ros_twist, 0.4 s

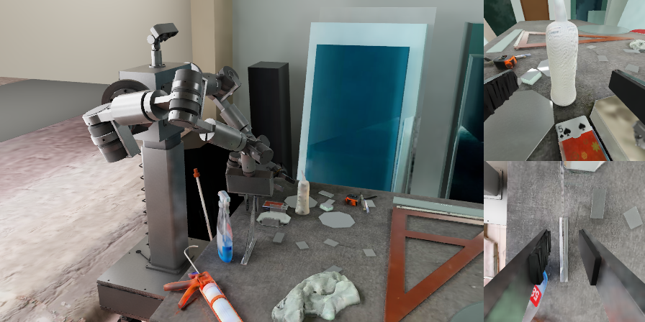R 465 -267 168, -3 30 -95, 99 11 0, 28. L 507 102 117, 93 -25 -26, -26 -97 -1, 95. Camera 933 -1679 896, -32 88 -34, 94 34 0

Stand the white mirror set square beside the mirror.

right_twist: {linear: {x: -0.003, y: 0.018, z: -0.062}, angular: {x: 0.00, y: 0.00, z: 0.00}}
right_gripper: {position: 0.021}
left_twist: {linear: {x: 0.000, y: 0.000, z: 0.000}, angular: {x: 0.00, y: 0.00, z: 0.00}}
left_gripper: {position: 0.096}
